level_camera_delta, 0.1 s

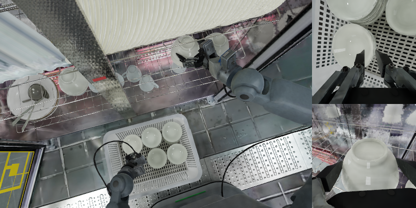R 117 758 407, -57 45 69, 77 0 64, 99. L -112 1192 -13, 10 90 42, 45 34 -83, 21. Camera 1318, 0 98 22, 100 0 0

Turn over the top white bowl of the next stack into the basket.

R509471491501500501459 L501468497502500499501
